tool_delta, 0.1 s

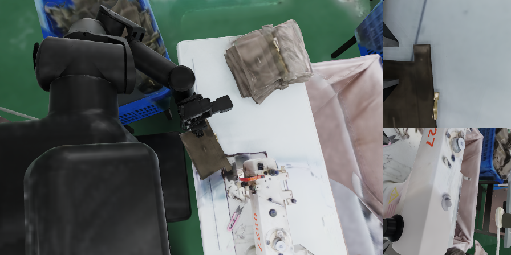R 140 619 -354, 77 57 30, 38 -1 -93, 107. L 18 812 149, 4 99 -10, 38 -11 -92, 43. Camera 834, 0 98 18, 100 0 0

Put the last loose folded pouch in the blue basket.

L499498504500500500457
